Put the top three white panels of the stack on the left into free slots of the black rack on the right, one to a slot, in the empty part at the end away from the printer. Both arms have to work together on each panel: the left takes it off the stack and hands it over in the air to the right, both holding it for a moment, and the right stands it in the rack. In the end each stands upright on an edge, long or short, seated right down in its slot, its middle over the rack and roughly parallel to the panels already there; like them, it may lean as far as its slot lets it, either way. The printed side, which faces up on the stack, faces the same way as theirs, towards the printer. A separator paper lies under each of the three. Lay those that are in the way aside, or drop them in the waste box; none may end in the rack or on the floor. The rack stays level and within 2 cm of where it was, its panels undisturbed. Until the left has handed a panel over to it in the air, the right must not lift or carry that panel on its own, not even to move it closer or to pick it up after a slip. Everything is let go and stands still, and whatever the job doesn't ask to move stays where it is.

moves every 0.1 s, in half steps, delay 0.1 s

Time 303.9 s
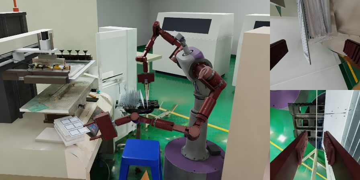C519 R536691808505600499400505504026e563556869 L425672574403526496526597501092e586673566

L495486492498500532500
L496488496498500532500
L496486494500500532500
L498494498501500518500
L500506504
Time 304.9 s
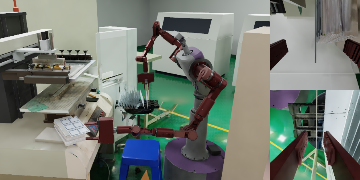C519 R536691808505600499400505504026e563556869 L423670573400500496500600500070e590686586

L500498500500500500460
L500500500500500500460
L500500500500500500461
L500500500500500500476
hold
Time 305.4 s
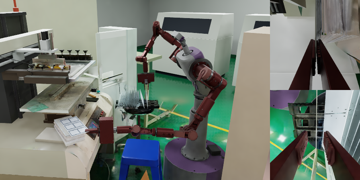C519 R536691808505600499400505504026e563556869 L423670572400500496500600500001e591686584

hold
hold
L531472492498500494499
L561442486497500490499
L576442479495500486499
L580446476495500484499
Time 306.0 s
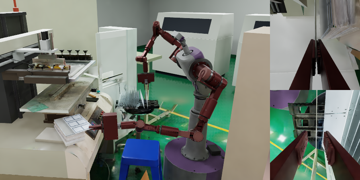C519 R536691808505600499400505504026e563556869 L434660570400506496506600499001e598680569

L582440482495500484499
L579438492497500484499
L565440517503498482499
L553440544509496483499
L541440565513498487499
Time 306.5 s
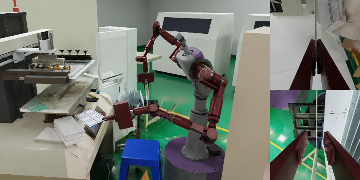C519 R536691808505600499400505504026e563556869 L453645573403523495523597501001e604666548

L533444573513498489499
L530446578515498489499
L528444578515498489499
L528444578515498487499
L530444578515496487499
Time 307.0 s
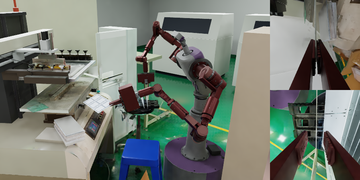C519 R536691808505600499400505504026e563556869 L461631593406535497534593515001e588662552

L530442578515496489499
L530442578515498489499
L530442580515500489499
L530444580513498489499e402466575
L530444580513498489499e404462585
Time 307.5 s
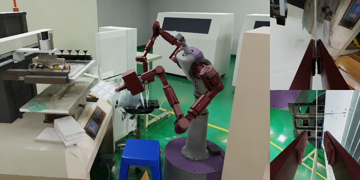C519 R536691808505600499400505504026e563556869 L470617614411546499544585528001e564654567

L530442582515498489499
L530442582515498489499
L530442582515498489499
L517466547508500495499
L503490512
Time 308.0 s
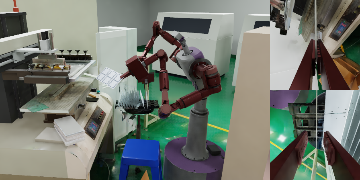C519 R536691808505600499400505504026e563556869 L477603635415553505550577538001e545643585

hold
hold
hold
R480494495502498504500e494496494
R423474480503492514500e480486472
R353446453504484528500e462472445
